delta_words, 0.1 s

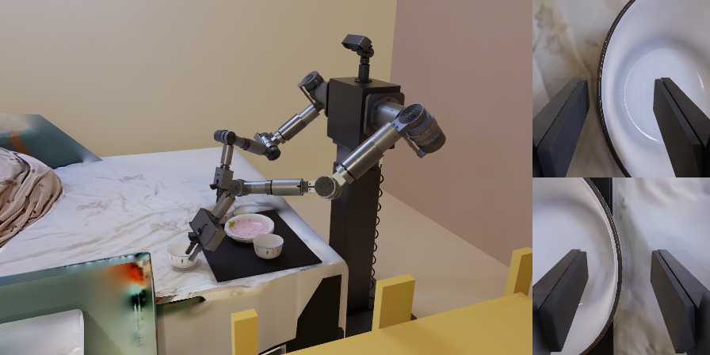R -214 834 1949, -18 94 -29, -33 22 92, 31. L -276 847 1505, -56 82 -13, -48 -19 86, 30. Camera 905, 0 34 94, 100 0 0

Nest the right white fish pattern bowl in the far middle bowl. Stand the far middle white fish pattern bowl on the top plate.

R down 2 tipaway 0 open 1 L down 2 near 3 tipaway 0 open 1
